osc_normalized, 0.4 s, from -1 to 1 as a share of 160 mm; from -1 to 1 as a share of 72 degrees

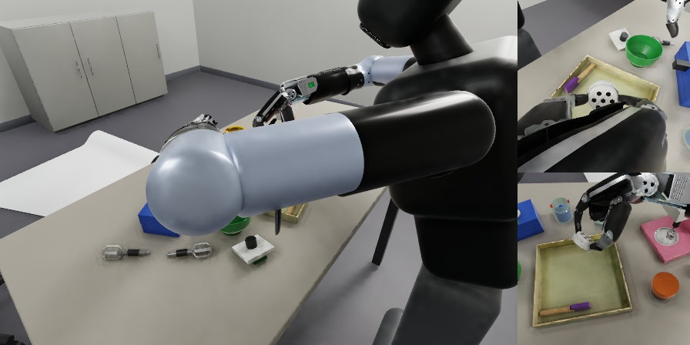R 349 11 118, -50 65 -57, 77 63 4, 38, tips 1 19 144, -8 74 134, -10 40 76, -28 43 76, -45 48 72. L 407 173 155, 28 -54 -79, 95 4 30, 67, tips -21 -4 143, -11 75 131, 0 49 79, 16 48 69, 34 54 70. Camera -32 591 496, 49 -67 -56, -81 -59 0

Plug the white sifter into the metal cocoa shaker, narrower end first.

[-0.181, 0.070, 0.293, 0.376, 0.335, -0.072, 1.00, 0.000, 0.000, 0.000, 0.000, 0.000, 0.000, 0.000, 0.000, 0.000, 0.000, 0.000, 0.000, 0.000, 0.000, 0.000, -0.383, -0.287, 0.213, -0.260, -0.269, -0.318, -0.56, 0.000, 0.000, 0.000, 0.000, 0.000, 0.000, 0.000, 0.000, 0.000, 0.000, 0.000, 0.000, 0.000, 0.000, 0.000]
